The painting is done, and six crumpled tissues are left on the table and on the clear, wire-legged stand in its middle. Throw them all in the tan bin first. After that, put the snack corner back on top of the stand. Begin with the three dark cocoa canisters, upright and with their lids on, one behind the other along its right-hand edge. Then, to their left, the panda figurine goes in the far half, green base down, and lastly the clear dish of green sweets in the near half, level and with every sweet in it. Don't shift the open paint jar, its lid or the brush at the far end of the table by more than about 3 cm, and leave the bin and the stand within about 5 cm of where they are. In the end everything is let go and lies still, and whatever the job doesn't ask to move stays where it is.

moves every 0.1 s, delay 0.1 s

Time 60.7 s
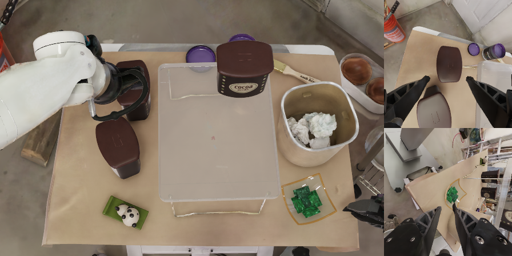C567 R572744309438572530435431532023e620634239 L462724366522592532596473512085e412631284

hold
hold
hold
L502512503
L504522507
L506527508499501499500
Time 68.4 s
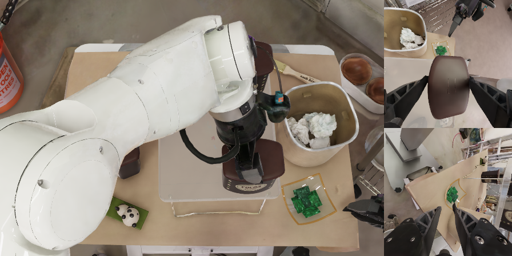C567 R572744309438572530435431532023e620634239 L522704320529592473502471404085e460607283

hold
L494484506
L487468511501501500500
L480471518504506498500
L475483517504511498500
L471494516504512499500
L470498517504513498500
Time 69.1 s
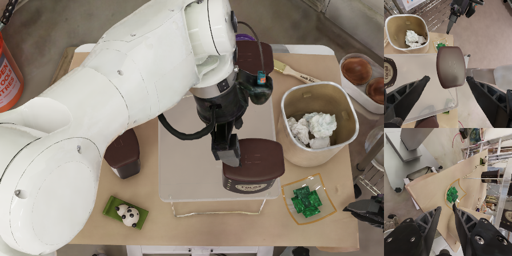C567 R572744309438572530435431532023e620634239 L512694326527593473490475404085e456605282

L470500516503513498500
L470501516504513499500
L470504516504513499500
L470506516503513498500
L471509515503514498500
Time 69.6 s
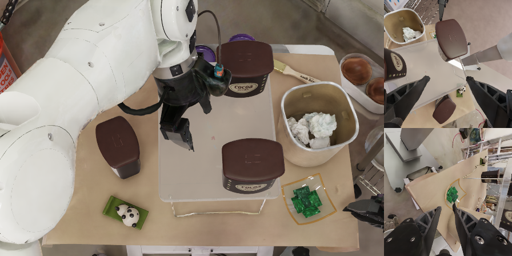C567 R572744309438572530435431532023e620634239 L496695333522594474464482408085e450607284

L472511515504514498500
L473514514503514498500
L473516514503513499500
L474518513503513499500
L475519513503513498500
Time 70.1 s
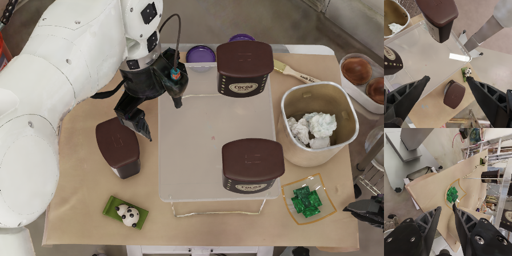C567 R572744309438572530435431532023e620634239 L481702340517595474440489420085e445613288

L475519513503513498500
L475519513503514498500
L475519514503514498500
L475519513503513498500
L485511508502507499500
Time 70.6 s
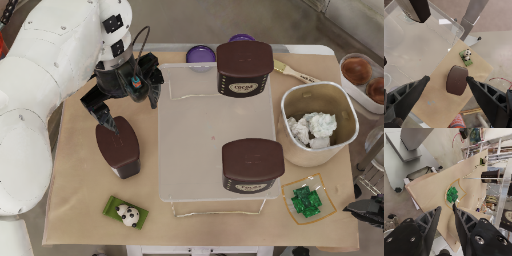C567 R572744309438572530435431532023e620634239 L467712346513596476421496439085e441620291

L488510507501506499500
L486511509502508499500
L485512508501507499500
L491506505501505499500
L492506504501504500500
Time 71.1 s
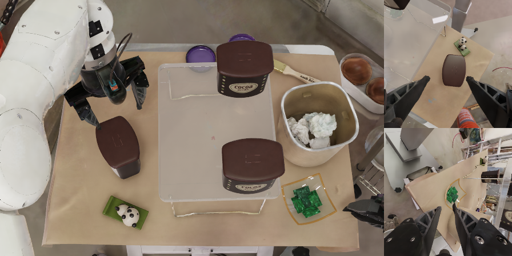C567 R572744309438572530435431532023e620634239 L460717350511597477413498450085e439626293

L493506504501504500500
L493506504501503499500
L494504503501503499500e490508501
L494504503500503500500e490509501
L499503502500503498500
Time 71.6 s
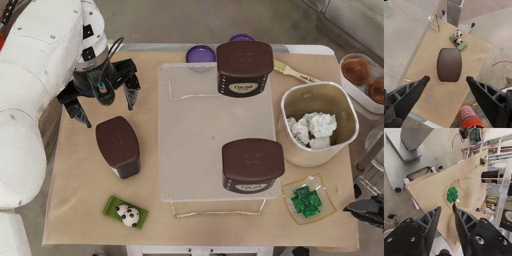C567 R572744309438572530435431532023e620634239 L455720352509597478410498456085e437629294

L497503503501503499500
L496503503501502499500
L498502501
hold
hold
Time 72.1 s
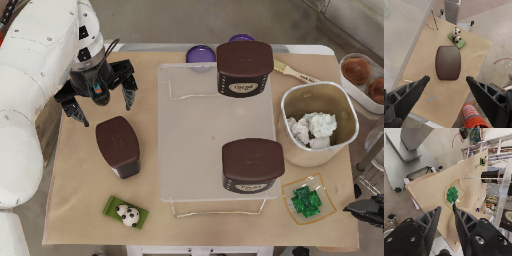C567 R572744309438572530435431532023e620634239 L454721353510597478409500459085e436631295

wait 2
L502511497
L503521494
L504528490
L504528489
L505523485e489508500
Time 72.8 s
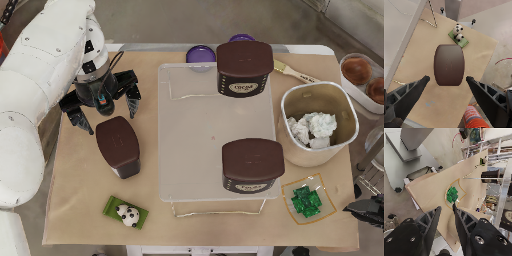C567 R572744309438572530435431532023e620634239 L455730351510597479409501460085e435632295

L507517480e486503498
L513509480
L511503482
L505500491500501500460
L502500497499501500460
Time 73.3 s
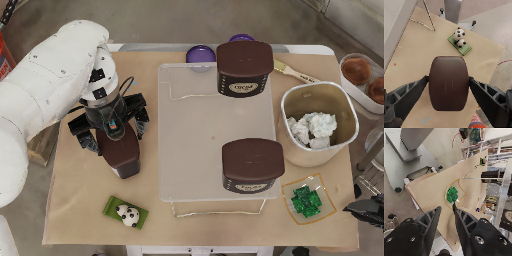C567 R572744309438572530435431532023e620634239 L459736343510597478409500460082e431632294

L501500500500500500460
L500500500500500500460
L500500500500500500460
L501479500500496500490
L501459500500492500490
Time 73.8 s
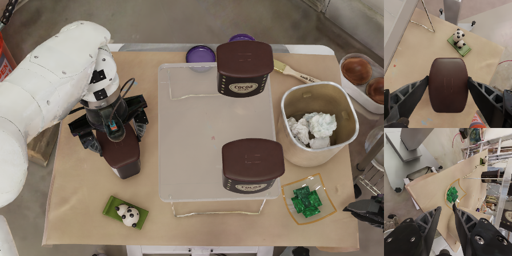C567 R572744309438572530435431532023e620634239 L459735342510597477409499459078e431630293

L500444504502487500490
L500441502501484500490
L501440502501484499490
L501441503501484499490
L501444502501485500490
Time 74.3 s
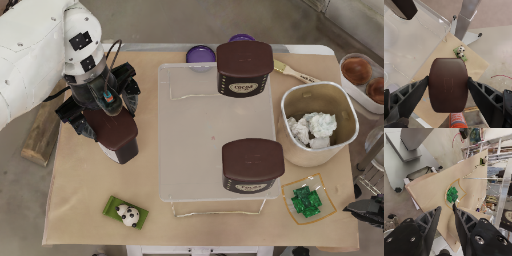C567 R572744309438572530435431532023e620634239 L459708342516597480423499436078e427616286

L501448502502486500490
L501469502501492500490
L501490501
hold
hold
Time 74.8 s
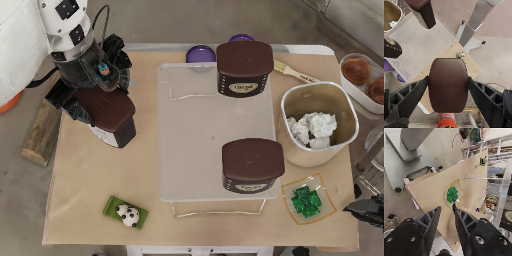C567 R572744309438572530435431532023e620634239 L459692342518597484434500425078e426609280

hold
L514500500501496500490
L527500501501491500490
L533499500500490500490
L533499500500490500490
L533500500500490499490
L533500500500490499490
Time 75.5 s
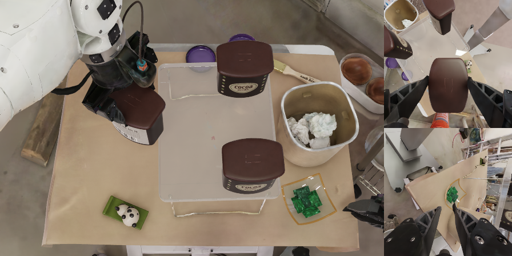C567 R572744309438572530435431532023e620634239 L473692343521597487448500414078e432608282

L532500500500490500490e522494500
L533501500500490500490e524494500
L530500501501490501490
L530499502501490501490
L532498502501490500490
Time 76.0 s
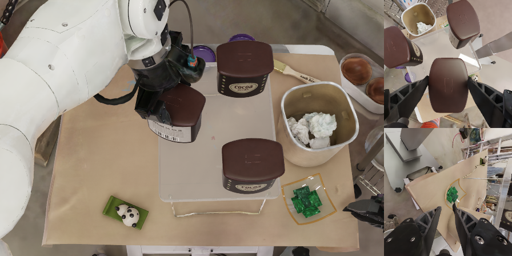C567 R572744309438572530435431532023e620634239 L490693343523597491466499406078e442606283

L533499502501489500490
L533500501500489500490
L534500501500490499490
L533500501501490499490
L533500501501490500490
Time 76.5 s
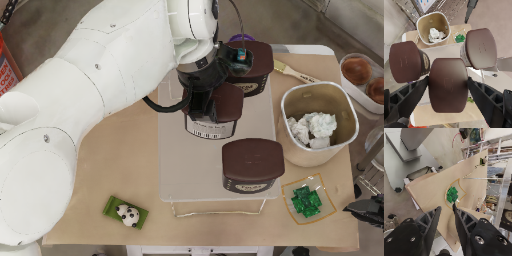C567 R572744309438572530435431532023e620634239 L507693344524597497487500401078e452607284

L531500501500490500490
L527500502500492500490
L520500502501494500490
L512505501501496499490
L506510501
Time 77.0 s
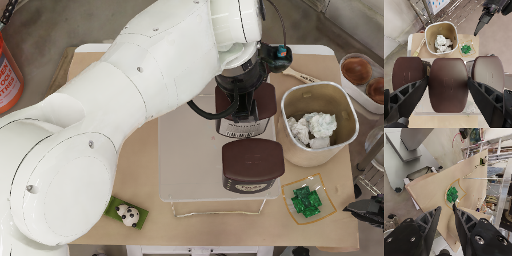C567 R572744309438572530435431532023e620634239 L520694345524597501502500400078e460610285

L503512500
L503509500
L502506500
L501505501
L500506500
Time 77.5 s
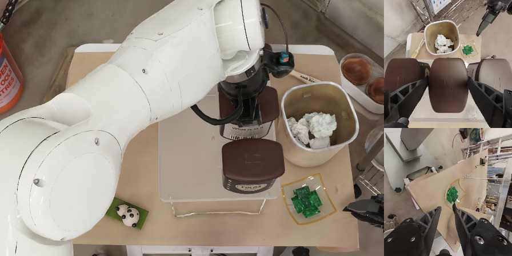C567 R572744309438572530435431532023e620634239 L522699345524597501503500400078e460612286

L500507500
L500507500
L500504500
hold
hold
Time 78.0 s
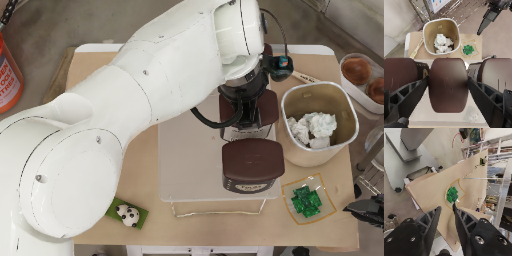C567 R572744309438572530435431532023e620634239 L522701345524597501503500400078e460613287

hold
L500500501500499500514
L500500501500499500508
L499500501500500500506
hold
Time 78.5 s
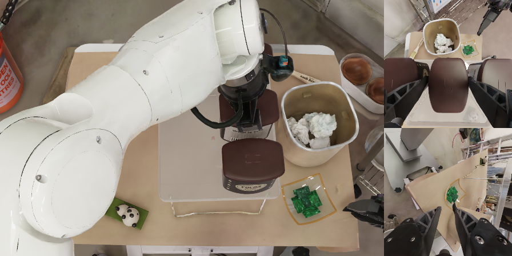C567 R572744309438572530435431532023e620634239 L522701345525597501503500400084e460612287

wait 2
L492486499
L484473498
L475477498501502500476
L470491495500504499476
L467499492499504499487
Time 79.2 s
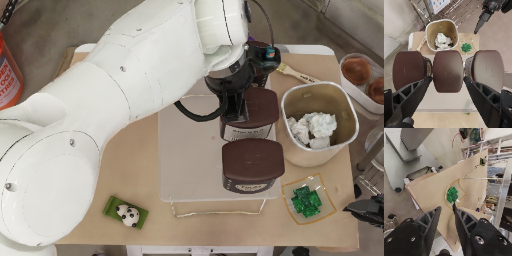C567 R572744309438572530435431532023e620634239 L514694344525597501501500400068e454607284

L467500492500504499500
L467500492500504499500
L467500493500504500500
L467500492500505500500
L468501491500505499500
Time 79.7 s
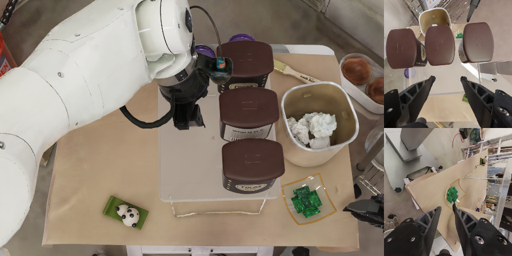C567 R572744309438572530435431532023e620634239 L497694341527596499493501400061e441603280

L468505490499504499500
L469508488499504499500
L471512487499505499500
L474515486500505499500
L478519484500505499500
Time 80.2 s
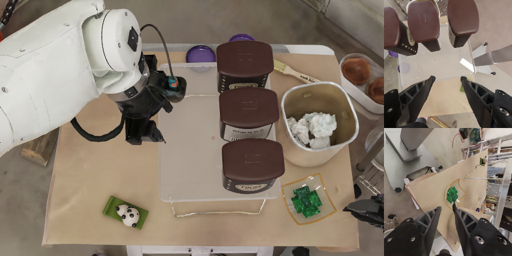C567 R572744309438572530435431532023e620634239 L482698335528596496484500401061e430602276

L481522483499505499500
L485525483499504499500
L487527482499504499500
L489528481499505499500
L490529482499504499500
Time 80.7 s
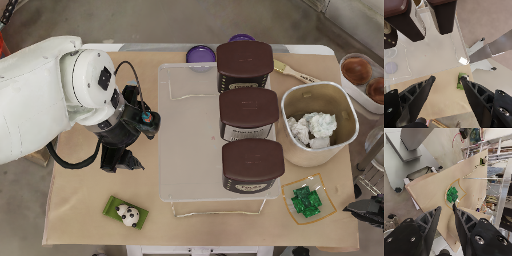C567 R572744309438572530435431532023e620634239 L473710327530595494475501403061e423604275

L490529481498504499500
L490529481498504499500
L490529482499504499500
L490529481499505499500
L495517487499503499500
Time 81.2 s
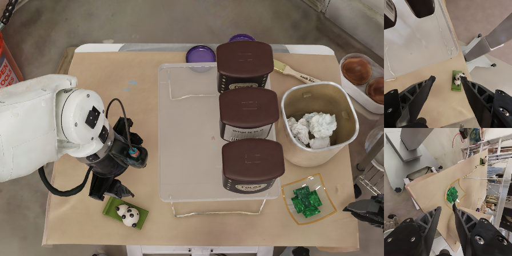C567 R572744309438572530435431532023e620634239 L468725319531595491468501405061e419609277

L496514489499502499500
L495516490
L494518487498502500500
L497510492
L498508494500501499500
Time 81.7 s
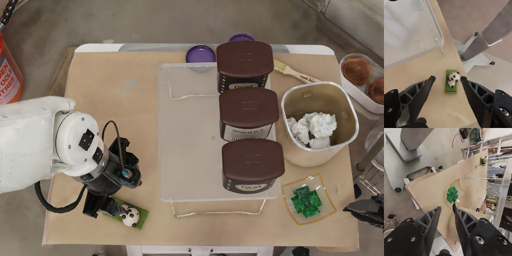C567 R572744309438572530435431532023e620634239 L466733313531594488464500407061e417613278

L497509495500502499500
L497509492
L498507495
L498507496
L498507495500501499500
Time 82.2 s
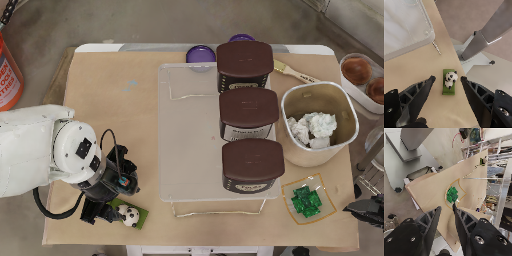C567 R572744309438572530435431532023e620634239 L464736311531594487462500407061e416614279

L499506495
L499505495499501500500
L500503496
L500502498
hold
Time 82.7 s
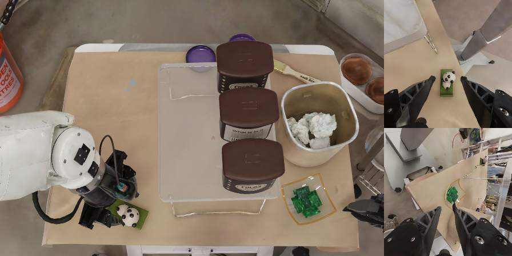C567 R572744309438572530435431532023e620634239 L464739310532594487461500408061e416616280

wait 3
L503511499
L506522498
L506526497
L504525499
L502523500
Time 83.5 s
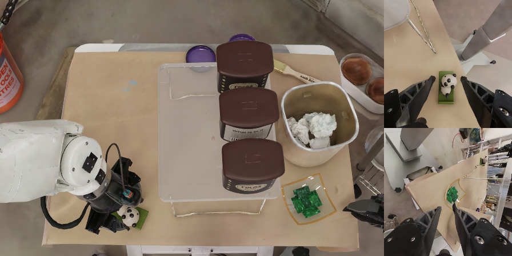C567 R572744309438572530435431532023e620634239 L465747309531594486461500408061e418621284

L501521500
L501512500500501500460
L501503500500501500460
L502499501501500499460
L501499501501500499465
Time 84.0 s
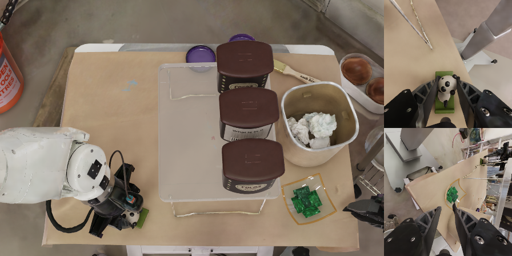C567 R572744309438572530435431532023e620634239 L465754309531594486460500408036e419626287

L501499500500500500465
L501499500500500500465
L501479500500497500490
L501459501500495500490
L500447502501492500490
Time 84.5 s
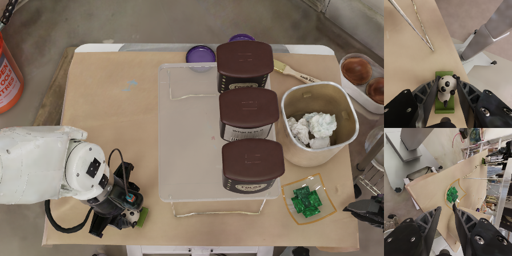C567 R572744309438572530435431532023e620634239 L466749309532594487463499407036e418622284

L500445501501490500490
L500444500501490500490
L500443500501490500490
L500443501500489499490
L500444501501489499490
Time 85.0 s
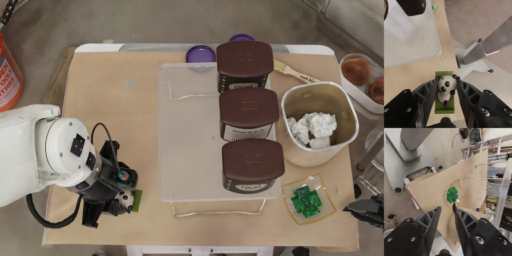C567 R572744309438572530435431532023e620634239 L466720309533594493481499402036e412605267

L499444501501490500490
L500443501501490500490
L500447503501490500490
L501450502501491500490
L500471503502495500490
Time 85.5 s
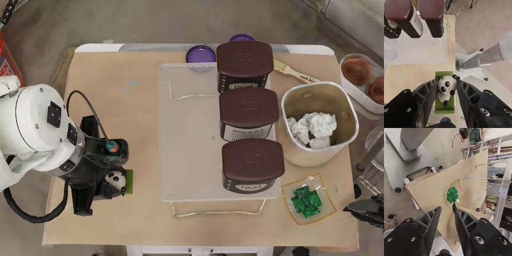C567 R572744309438572530435431532023e620634239 L466692308534594499500499400036e411595250

L500490503
hold
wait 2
L506494509
L513488518
L519491525
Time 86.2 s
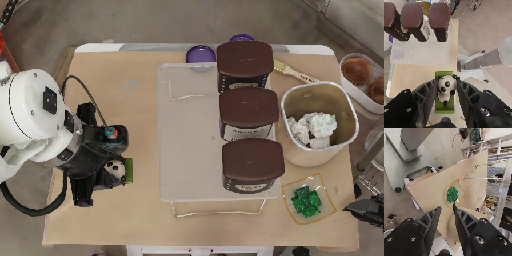C567 R572744309438572530435431532023e620634239 L467685311534594501503500400036e413593248

L520498528
L520501527
L520500527
L520500527
L521500528
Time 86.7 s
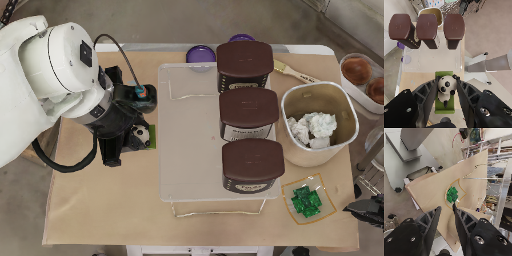C567 R572744309438572530435431532023e620634239 L476684325534594502503501400036e422594260

L521500528
L521500527
L520500527
L520500527
L521500528
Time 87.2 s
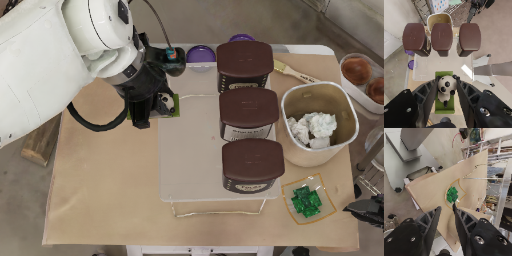C567 R572744309438572530435431532023e620634239 L486684340534594501503500400036e432598272

L521500528
L520504527
L520508527
L519515524
L517519522
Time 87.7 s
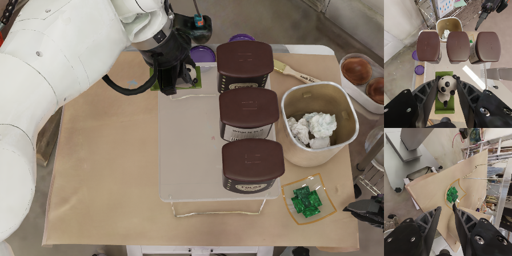C567 R572744309438572530435431532023e620634239 L495686354534594502503501400036e443607283

L511526514
L507530509
L504533504
L501534501
L500533499
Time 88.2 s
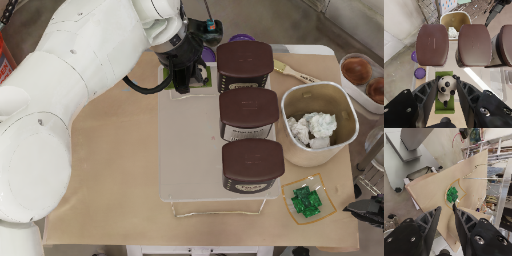C567 R572744309438572530435431532023e620634239 L500700360534594502503501400036e448616290

L500530498
L500522498
L500518499
L500516500
L500514500
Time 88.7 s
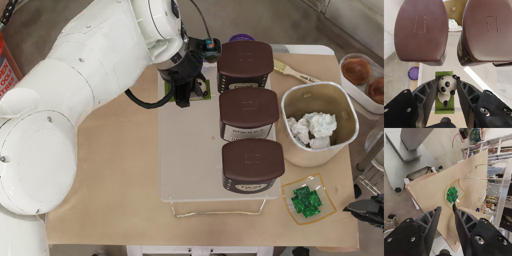C567 R572744309438572530435431532023e620634239 L499712360534594502503500400036e448622293

L500510500
L500509500
L500508500
L500508500
L501508500
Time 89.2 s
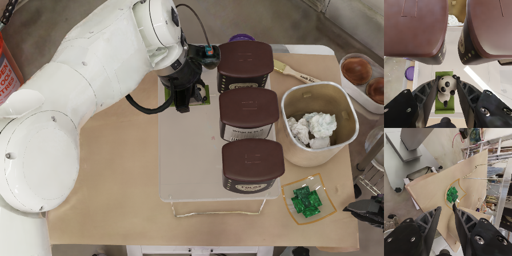C567 R572744309438572530435431532023e620634239 L499717359534594501503500400036e448624294

L501508500
L500505500
L500502501
hold
hold
